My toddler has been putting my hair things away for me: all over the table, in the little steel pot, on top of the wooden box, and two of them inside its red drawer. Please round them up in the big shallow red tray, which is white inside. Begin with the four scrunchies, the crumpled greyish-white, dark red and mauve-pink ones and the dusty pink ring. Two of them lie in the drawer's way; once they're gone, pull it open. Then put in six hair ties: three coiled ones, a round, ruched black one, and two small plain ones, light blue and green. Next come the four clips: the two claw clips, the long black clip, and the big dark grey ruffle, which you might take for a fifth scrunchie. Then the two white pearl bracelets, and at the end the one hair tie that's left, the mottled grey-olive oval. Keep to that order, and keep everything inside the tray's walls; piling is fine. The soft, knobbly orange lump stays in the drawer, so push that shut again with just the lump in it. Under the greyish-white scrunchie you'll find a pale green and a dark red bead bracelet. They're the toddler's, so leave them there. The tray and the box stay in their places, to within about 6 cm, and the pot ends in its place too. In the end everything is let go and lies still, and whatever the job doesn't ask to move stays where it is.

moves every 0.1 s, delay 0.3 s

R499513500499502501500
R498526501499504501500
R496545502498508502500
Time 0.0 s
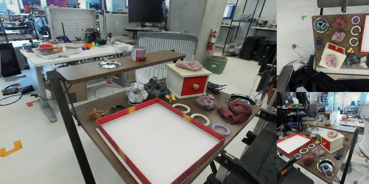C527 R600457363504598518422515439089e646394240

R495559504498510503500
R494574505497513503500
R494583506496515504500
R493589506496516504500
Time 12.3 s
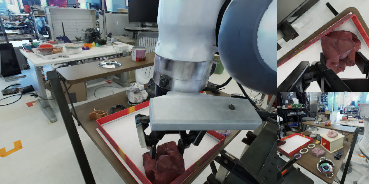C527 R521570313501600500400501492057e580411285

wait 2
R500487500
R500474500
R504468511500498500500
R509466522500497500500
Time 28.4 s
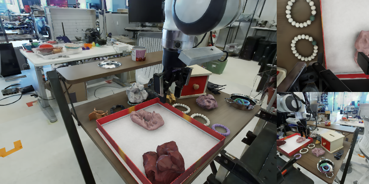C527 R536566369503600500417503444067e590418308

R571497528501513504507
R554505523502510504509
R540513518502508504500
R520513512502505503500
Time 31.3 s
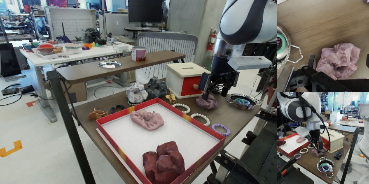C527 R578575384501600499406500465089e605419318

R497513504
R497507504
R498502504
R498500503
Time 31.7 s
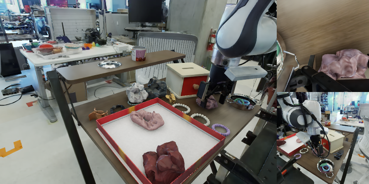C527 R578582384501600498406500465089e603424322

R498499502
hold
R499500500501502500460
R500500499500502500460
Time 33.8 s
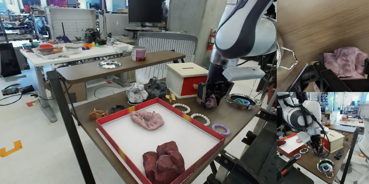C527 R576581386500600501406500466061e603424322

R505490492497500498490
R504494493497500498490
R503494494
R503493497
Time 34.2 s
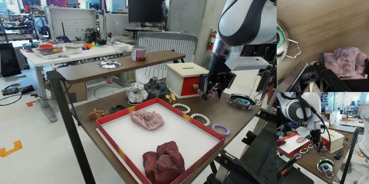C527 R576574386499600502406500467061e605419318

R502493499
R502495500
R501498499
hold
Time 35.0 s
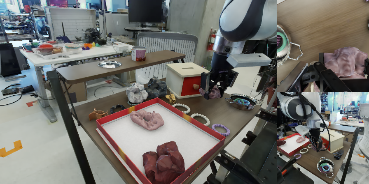C527 R577572384501600499406500467061e605417317

R500501501
R500501501
R500501501
R500501501
R494490497501497500490
R488478492501495500490
R470472479501494500490
R455469464500493500490
R440475449499494500490
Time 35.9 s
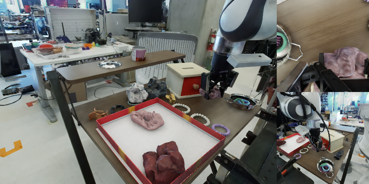C527 R577571384501600499406501466061e604417316

R430482439499494500490
R427490435499494500490
R427495435499494500490
R428498437499494500490
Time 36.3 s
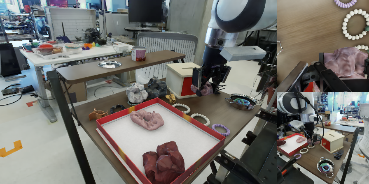C527 R563564376500600500408501460061e601413310

R428498440500494500490
R428501442500494500490
R426504445500494499490
R430512451500495499490
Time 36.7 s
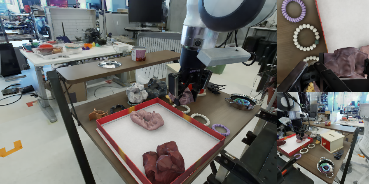C527 R539563356500600500411500454061e593411301

R434521458499495499490
R450532471499495499490
R463539483499494499490
R478540495499496499490
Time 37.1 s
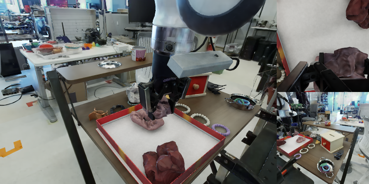C527 R518563338500600501415500448061e584412294

R486538503
R489534506
R489530506
R490521506
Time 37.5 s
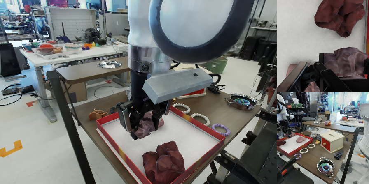C527 R510571330502600500417501444061e577418293

R490514506
R491509506
R491506506
R492505505501500502517
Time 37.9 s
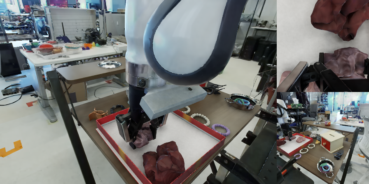C527 R509578330502600499418501443061e573423295

R493505505501500502517
R494506504500500502517
R496505503500500501512
R498503502
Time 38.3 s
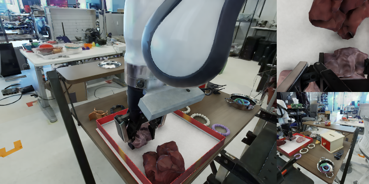C527 R508578331502600500418501443063e573424296

hold
hold
R499499498
R500499497
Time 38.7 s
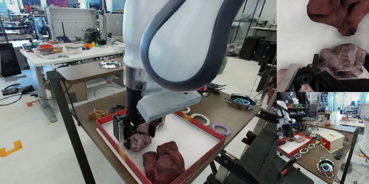C527 R507580332501600500418501443077e572426297

R500499498
R501499499
hold
hold
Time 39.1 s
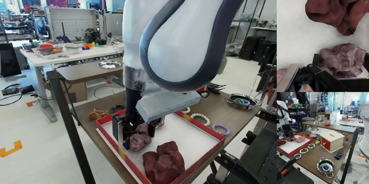C527 R507580332500600500418500443077e572426297

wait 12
R501487499
R501475499
R501463502
R503455505500499499500
R504457523499498499500
R505463539499497498500
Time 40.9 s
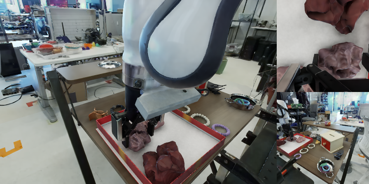C527 R506577332500600500418500443077e573424296

R505471560499496498505
R501479575499496499505
R496485584499495499506
R492490587498495499500
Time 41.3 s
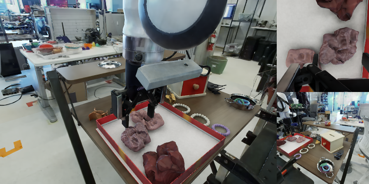C527 R506565339499600501418500443078e578419296

R488495587498495499500
R485499586497495499500
R483502580497495500500
R482503574497495500500
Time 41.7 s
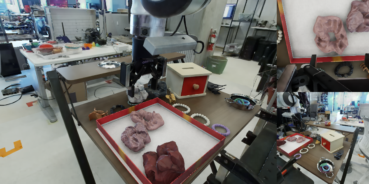C527 R509557363500600502420501440084e582420303

R482512559497496501505
R482520546497496501505
R482521527497497501500
R483518513497497501500
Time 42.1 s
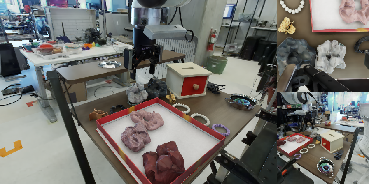C527 R509554387501600502422502438085e582429312

R484513505498498501500
R486507501498498501500
R488504499498498501500
R490503499498498500500
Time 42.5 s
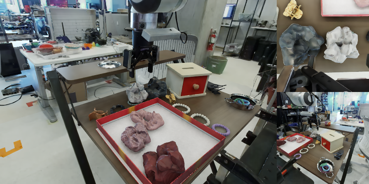C527 R508558396501600502422502437089e581438317

R491503499
R493503500
R495502500
R498501500
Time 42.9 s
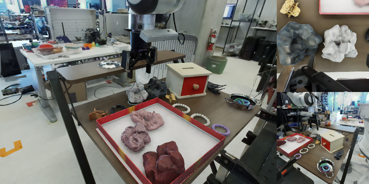C527 R506559396501600501423502436089e580440318

hold
R502499501
R503499501
R502499500
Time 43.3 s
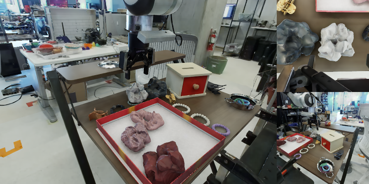C527 R504560396500600500424500435089e579442318

R502499500
hold
hold
hold
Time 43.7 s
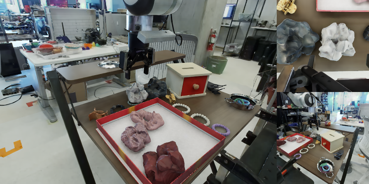C527 R504560397501600500424501436089e579442318

hold
R502508497
R502517496
R502526496
R502533497
R500533499
R498530502
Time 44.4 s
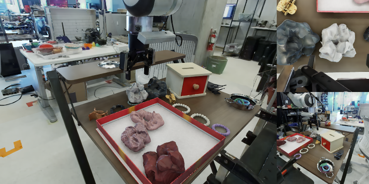C527 R505561396501600500424501436089e579443318

R496525504
R495521505502500502500
R494514506502500502500
R493509506502500503500
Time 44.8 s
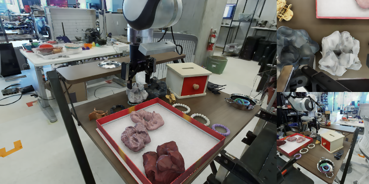C527 R506570394503600498424501435089e578447319

R493506507502500503500
R493504506502500503500
R494504506
R494504506
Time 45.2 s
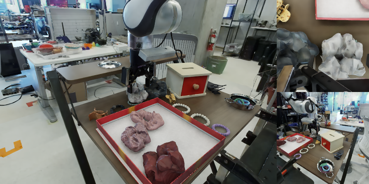C527 R507573394503600498424501436089e578449320

R496504504501500502460
R497504503501500501460
R498502502500500501460
R499501501500500500460
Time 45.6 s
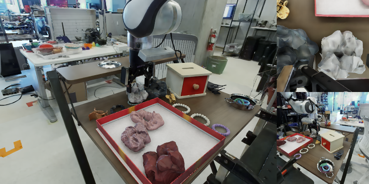C527 R505573395501600499424501436088e578449320

R500499500500500500460
R501499499500500500460
R501499499500500500460
R501499499500500500460
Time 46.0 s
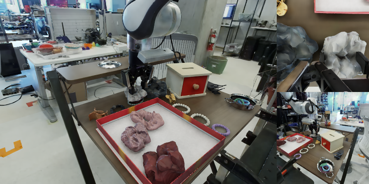C527 R505574396500600500424500435058e577451320

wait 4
R501490499
R501480499
R501468499
R502457498
R505464495
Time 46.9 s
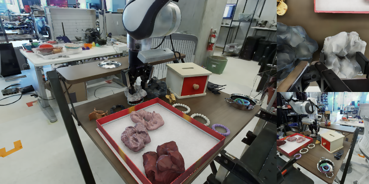C527 R504574396500600500424500435058e577450320

R508475491497500498490
R509487489497500498490
R509495489497500498490
R508498489497500498490
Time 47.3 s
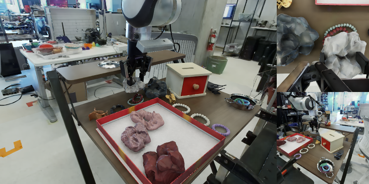C527 R503565399498600503424500436058e578447319

R508497490497500498490
R506495492
R504494495
R502495497
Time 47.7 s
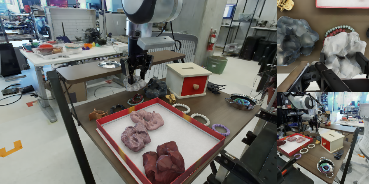C527 R504564397499600501424500435058e579445319

R501498499
hold
R500502501
R499502501
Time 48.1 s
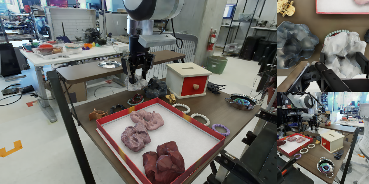C527 R505562396500600500424500436058e579443318

R499502501
R498501502
R498501502
R498501502
R498501502
R498501502
R503494491501503500490
R507486481501506500490
R516481459501508500490
R523477440501510500490
R533477420501510500490
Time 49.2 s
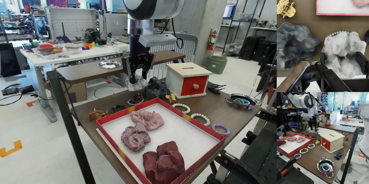C527 R505562395501600499423500436058e580441318

R541478407501510500490
R547484400501511500490
R551489397502512500490
R549502407502513500490
